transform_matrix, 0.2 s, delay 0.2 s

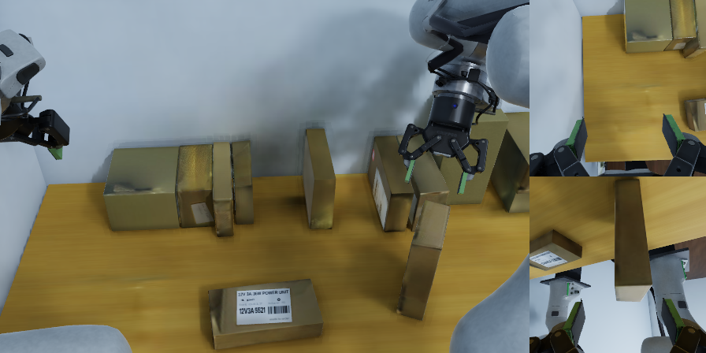R 417 -295 223, -63 29 -73, -41 -91 0, 87. L 350 367 381, 46 0 -89, 2 -100 1, 88. Camera -330 53 892, 77 -4 -64, -6 -100 0
right matrix: 0.661 -0.415 -0.625 0.417 -0.299 -0.910 0.287 -0.295 -0.688 -0.003 -0.726 0.223; gripper: 0.087
left matrix: 0.886 0.016 0.463 0.350 0.019 -1.000 -0.002 0.367 0.463 0.010 -0.886 0.381; gripper: 0.088

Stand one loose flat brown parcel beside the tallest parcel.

right matrix: 0.605 -0.432 -0.669 0.410 -0.295 -0.902 0.316 -0.308 -0.740 0.006 -0.673 0.219; gripper: 0.088
left matrix: 0.886 0.016 0.463 0.350 0.019 -1.000 -0.001 0.367 0.463 0.010 -0.886 0.381
